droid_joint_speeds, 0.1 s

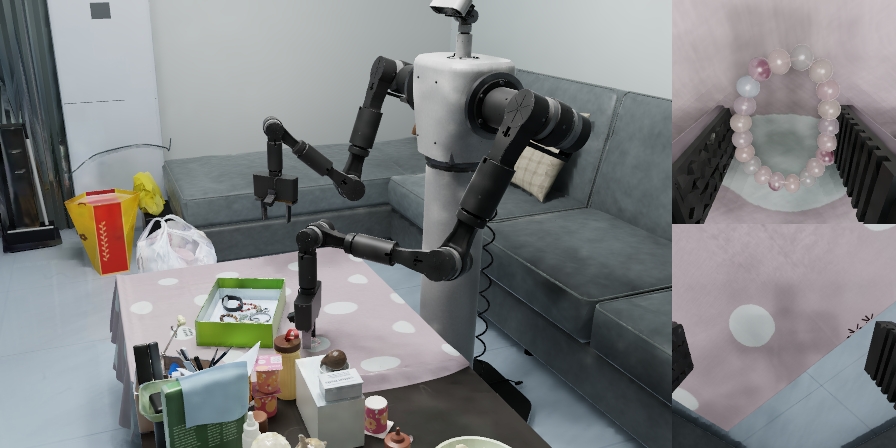R joints -72 92 97 -112 -5 129 -55, 465 -323 188, 1 0 -100, 72 -69 1, 80. L joints -114 -95 142 -73 -16 91 -21, 514 169 13, 0 0 -100, -50 -87 0, 44. Camera 984 1680 916, -32 -88 -34, -94 34 0

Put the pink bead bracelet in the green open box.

[0.00, 0.00, 0.00, 0.00, 0.00, 0.00, 0.00, 0.00, -0.01, 0.00, 0.00, 0.01, 0.00, -0.01, 0.02, 0.63]
